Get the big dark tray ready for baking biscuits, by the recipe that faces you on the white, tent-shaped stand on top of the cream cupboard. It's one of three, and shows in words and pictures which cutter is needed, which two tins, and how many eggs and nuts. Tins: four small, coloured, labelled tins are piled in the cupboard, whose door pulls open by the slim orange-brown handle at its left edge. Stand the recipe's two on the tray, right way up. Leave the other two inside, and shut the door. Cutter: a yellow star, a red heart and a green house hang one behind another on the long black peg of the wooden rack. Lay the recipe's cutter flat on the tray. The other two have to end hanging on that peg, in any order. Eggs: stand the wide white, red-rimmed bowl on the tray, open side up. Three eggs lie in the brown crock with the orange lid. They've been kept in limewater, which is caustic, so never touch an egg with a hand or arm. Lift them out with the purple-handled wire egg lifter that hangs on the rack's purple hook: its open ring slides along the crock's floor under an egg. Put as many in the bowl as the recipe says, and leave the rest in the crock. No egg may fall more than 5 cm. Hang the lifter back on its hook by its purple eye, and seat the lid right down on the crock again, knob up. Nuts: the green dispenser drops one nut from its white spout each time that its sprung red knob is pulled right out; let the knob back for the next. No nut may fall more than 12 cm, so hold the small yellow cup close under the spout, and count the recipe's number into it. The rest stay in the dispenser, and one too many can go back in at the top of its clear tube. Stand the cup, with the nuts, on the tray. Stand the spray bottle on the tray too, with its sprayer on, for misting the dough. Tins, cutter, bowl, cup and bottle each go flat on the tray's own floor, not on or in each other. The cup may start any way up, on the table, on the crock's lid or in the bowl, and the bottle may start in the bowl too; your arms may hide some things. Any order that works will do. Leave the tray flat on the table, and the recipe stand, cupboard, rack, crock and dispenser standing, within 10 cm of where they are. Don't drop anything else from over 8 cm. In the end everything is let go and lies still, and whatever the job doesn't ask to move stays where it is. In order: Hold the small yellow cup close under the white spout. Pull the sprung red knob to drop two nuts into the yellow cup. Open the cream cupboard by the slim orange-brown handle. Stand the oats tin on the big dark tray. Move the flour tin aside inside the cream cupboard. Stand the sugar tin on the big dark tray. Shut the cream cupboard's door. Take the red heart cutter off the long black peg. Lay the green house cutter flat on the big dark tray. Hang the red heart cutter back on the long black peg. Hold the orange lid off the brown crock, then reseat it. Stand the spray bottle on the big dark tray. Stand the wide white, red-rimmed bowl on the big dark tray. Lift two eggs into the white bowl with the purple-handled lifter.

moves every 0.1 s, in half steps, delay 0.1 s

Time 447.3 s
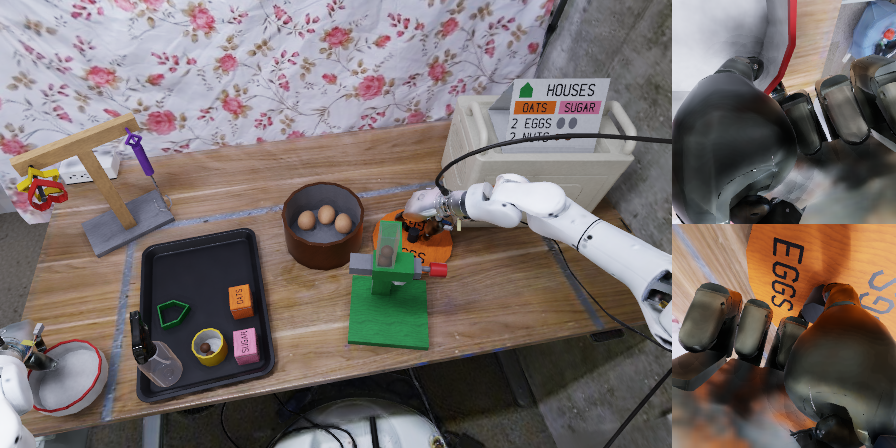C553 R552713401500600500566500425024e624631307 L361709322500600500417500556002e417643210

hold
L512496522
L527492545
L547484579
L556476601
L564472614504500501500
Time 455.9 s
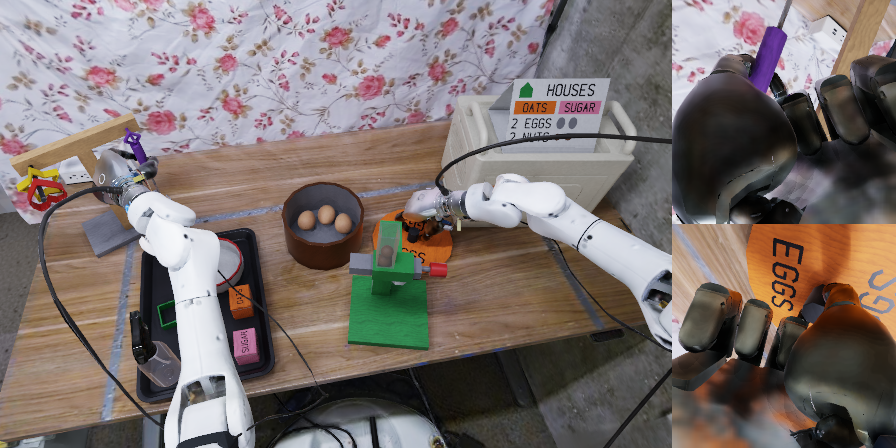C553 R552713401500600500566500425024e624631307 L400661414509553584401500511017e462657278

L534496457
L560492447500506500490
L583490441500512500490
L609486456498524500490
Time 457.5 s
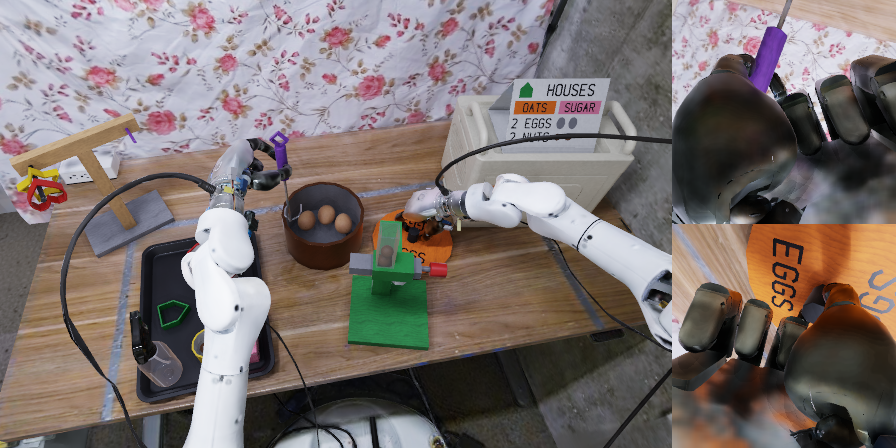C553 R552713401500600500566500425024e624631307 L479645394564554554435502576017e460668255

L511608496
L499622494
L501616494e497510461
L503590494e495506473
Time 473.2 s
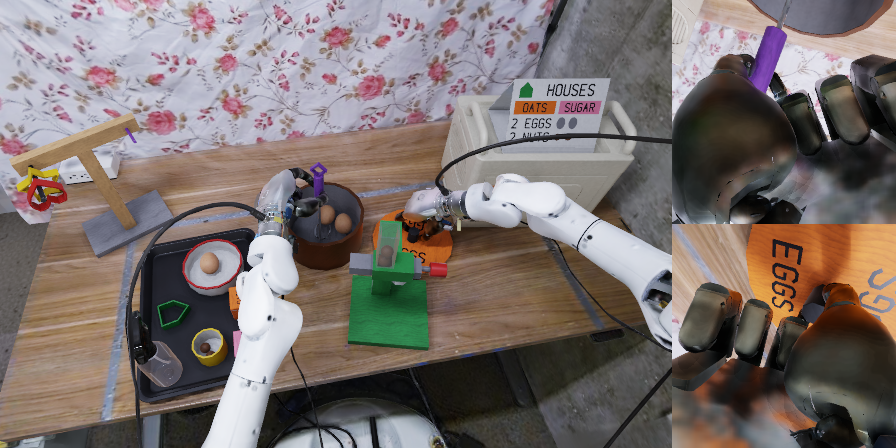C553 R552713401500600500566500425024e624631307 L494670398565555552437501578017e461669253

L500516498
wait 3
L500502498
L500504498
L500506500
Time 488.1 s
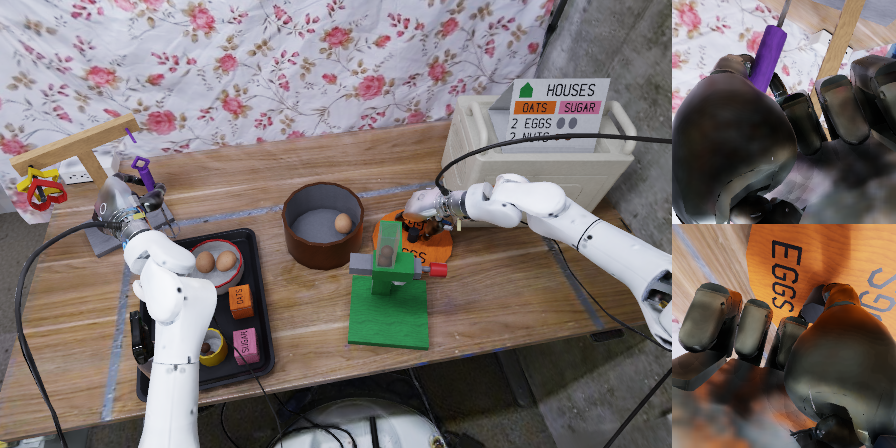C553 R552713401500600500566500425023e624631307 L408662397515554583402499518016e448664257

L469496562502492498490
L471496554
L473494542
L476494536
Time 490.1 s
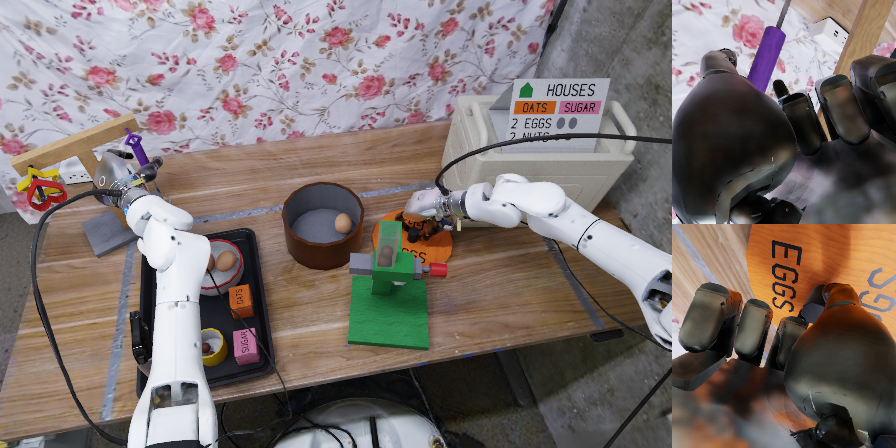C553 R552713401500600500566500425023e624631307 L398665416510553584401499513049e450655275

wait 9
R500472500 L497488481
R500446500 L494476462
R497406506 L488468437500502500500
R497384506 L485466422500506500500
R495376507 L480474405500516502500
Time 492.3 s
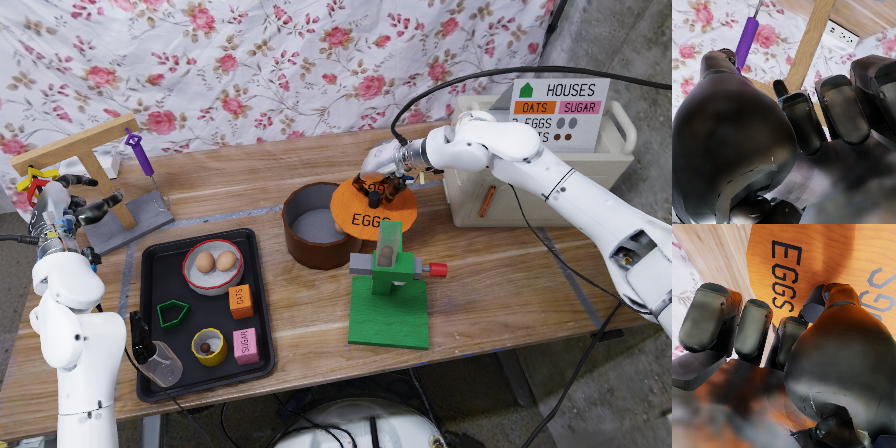C553 R522682403500600500575500434023e610623319 L393652382532553579407500538049e433661241

R381500510500484500490
R399502509500486498490
R417506508500488498490
R458522507
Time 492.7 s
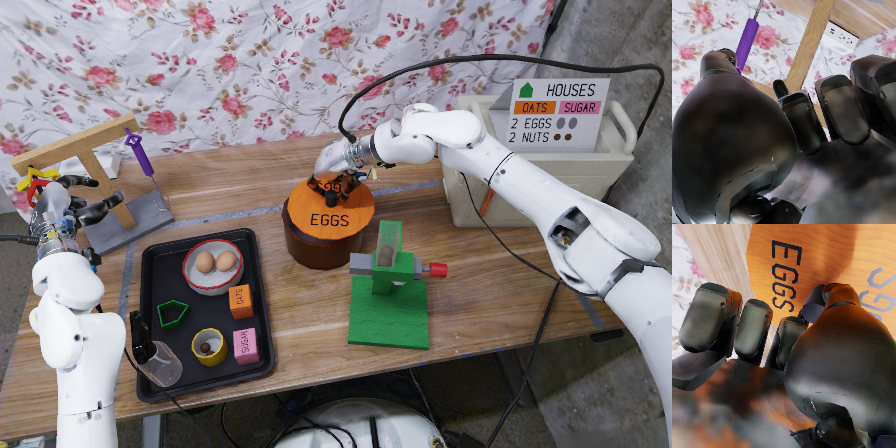C553 R499682404500600500582500443023e591619325 L394653382532553579407500538049e433661240

R489534504
R508536503
R502528498
R501522496
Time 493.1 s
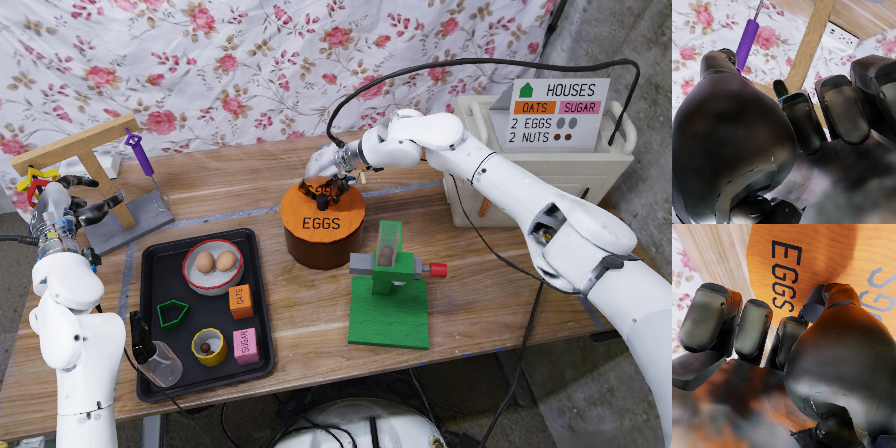C553 R496687405500600500583500444023e584618326 L394653382532553579407500538049e433661240

R500522498
R500516498
R500512498
R503512496
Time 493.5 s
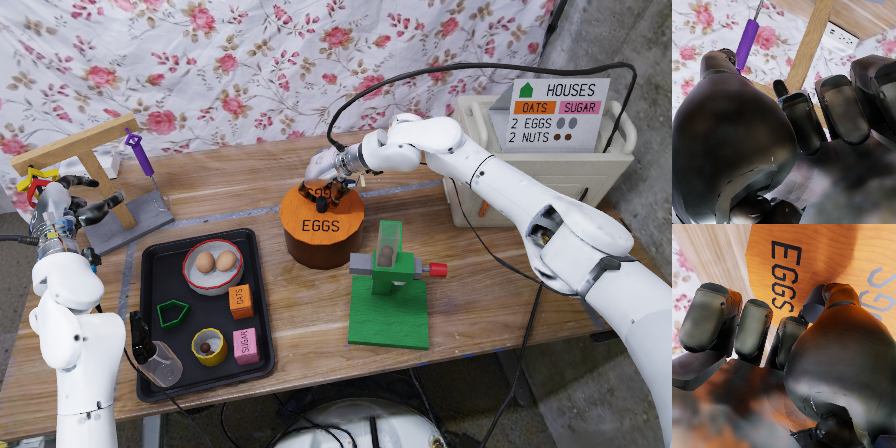C553 R496688405499600500583501444023e584619325 L394653382532553579407500538049e433661240

R503510496
R502510498
R502512498
R503510496
R503510496
R503510496
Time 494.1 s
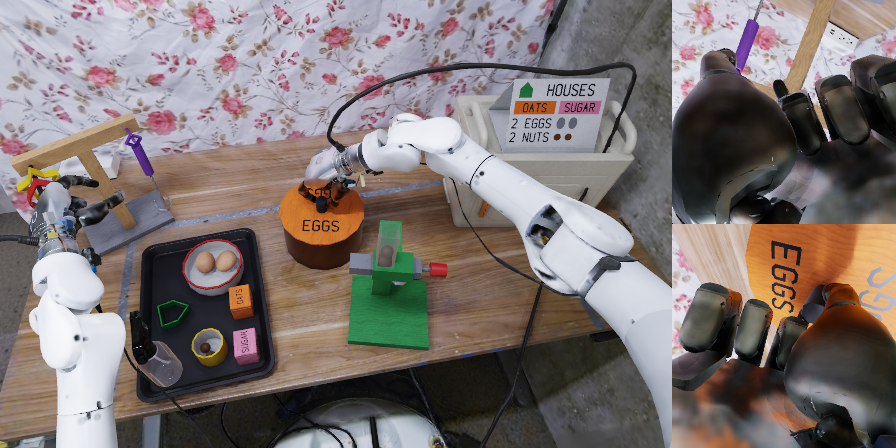C553 R496689405499600500583501444023e584619325 L394653382532553579407500538049e433661240

R505510495
R505510495
R505508495
R505504497
R504504499
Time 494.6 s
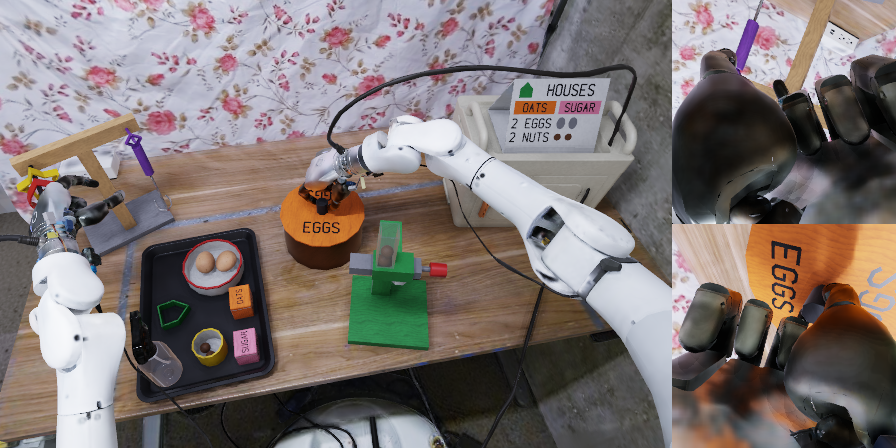C553 R496689405500600501583500444023e584619325 L394653382532553579407500538049e433661240

R502504498
R502504498
R502504498
R502504498
R502504498
R502504498
R502504498
R502504498
R502504498
R502502498
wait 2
R502502498500500500532
R502502498500500500532
R500504498500500500524
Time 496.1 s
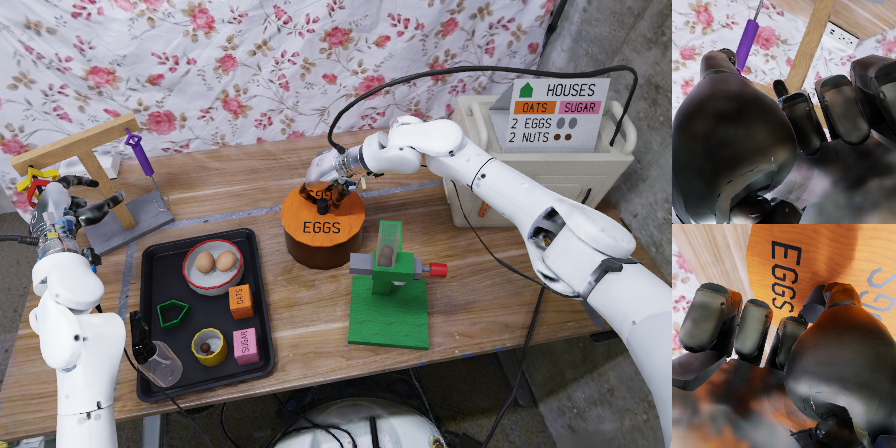C553 R497690404500600500583500444036e585620325 L394653382532553579407500538049e433661240

hold
R498496502
R497494504
R497496504
R497470504
R495446505
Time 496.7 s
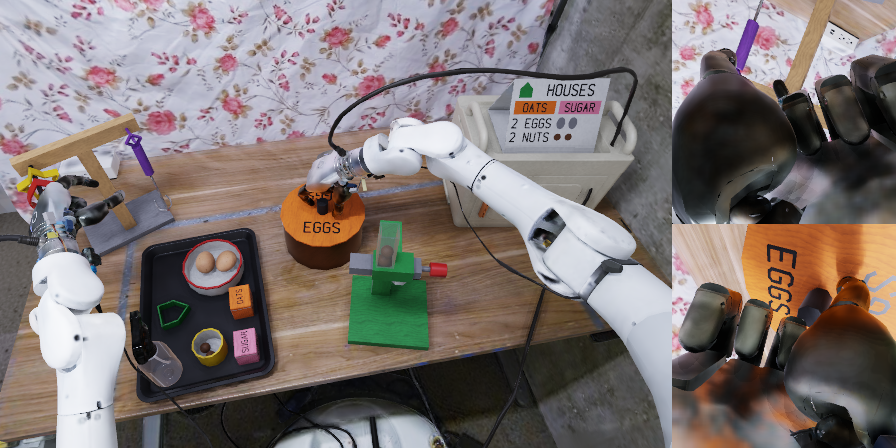C553 R497690404501600500583499444050e586620325 L394653382532553579407500538049e433661240

R502416498
R514404488
R528414478
R531428471
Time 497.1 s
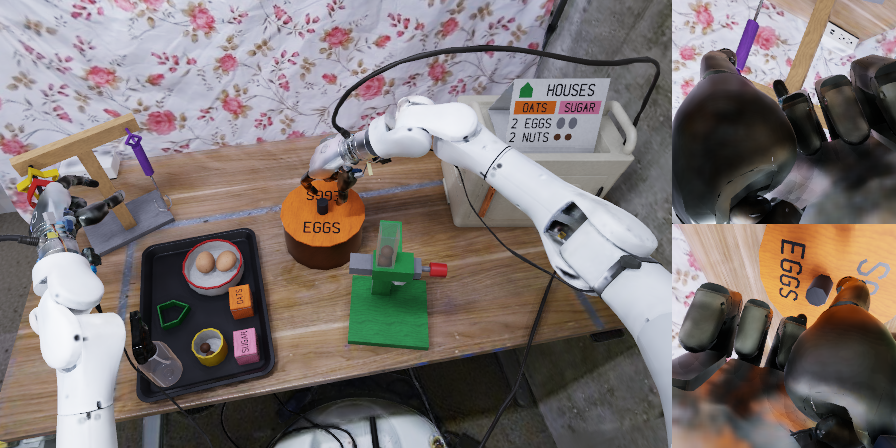C553 R500676402501600500583499444050e592618325 L394653382532553579407500538049e433661240

R527450472
R518458479
R508476489
R500488500
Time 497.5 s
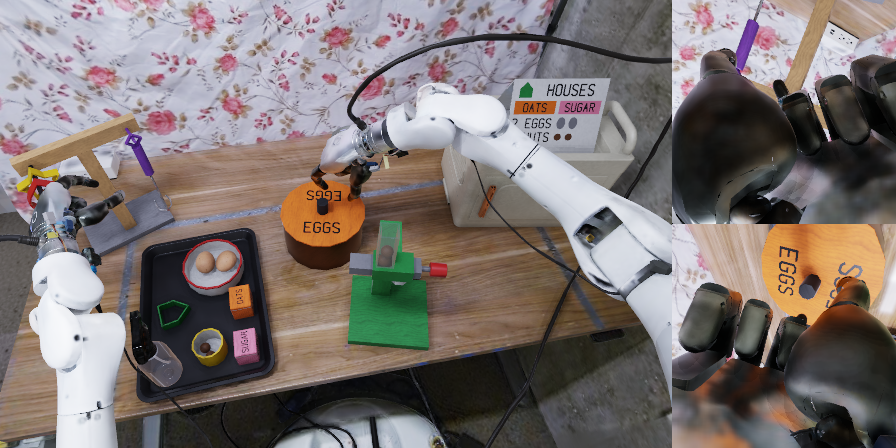C553 R505668396501600500583499445050e601619324 L394653382532553579407500538049e433661240

R498494502
R496494501
R496494501
R498494502
R498494502
R496494501
R496494501
R498494502
R498494502
R496494501
R498494502
R498494502
R498494502
R498494502
R498494502
R498496502
R498498502
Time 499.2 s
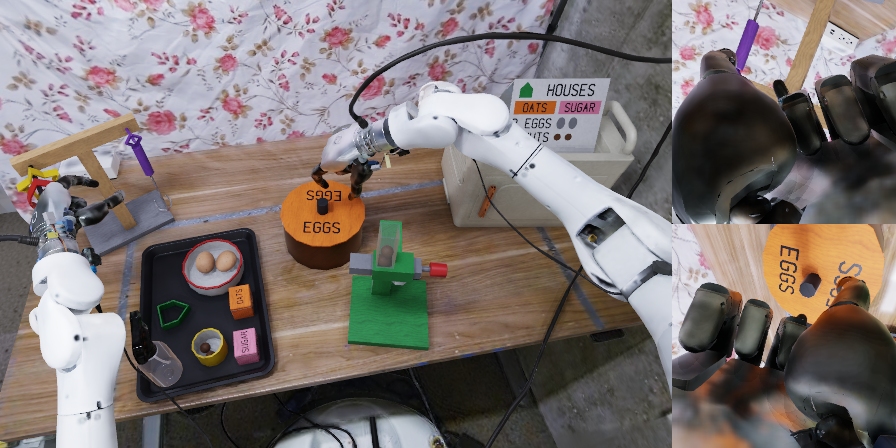C553 R506667396500600500583500444050e601619323 L394653382532553579407500538049e433661240

hold
hold
hold
hold
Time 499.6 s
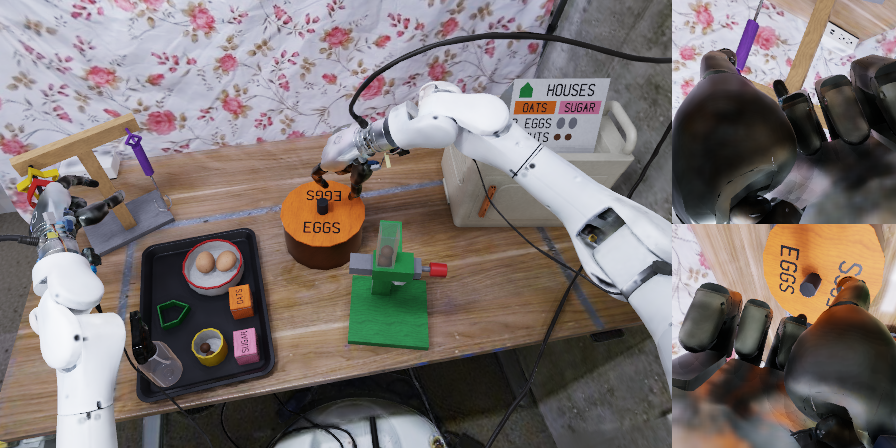C553 R505667396500600500583500444050e601619323 L394653382532553579407500538049e433661240

hold
hold
hold
hold
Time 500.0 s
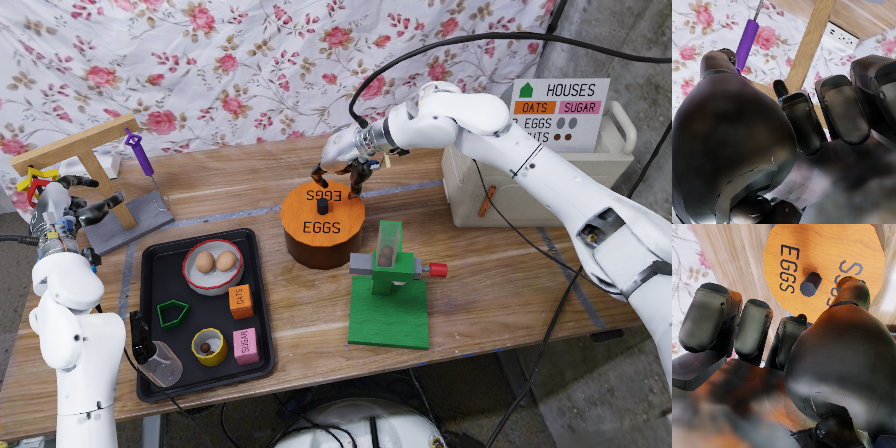C553 R505667396500600500583500444050e601619323 L394653382532553579407500538049e433661240

hold
hold
hold
hold
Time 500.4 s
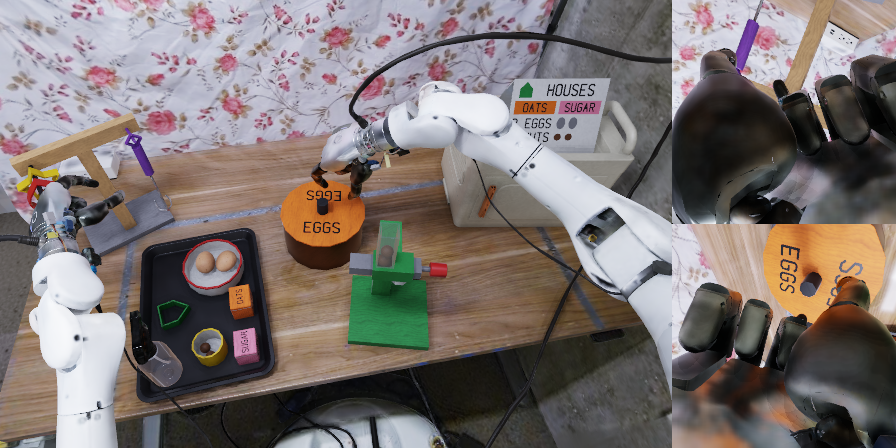C553 R505667396500600500583500444050e601619324 L394653382532553579407500538049e433661240

done
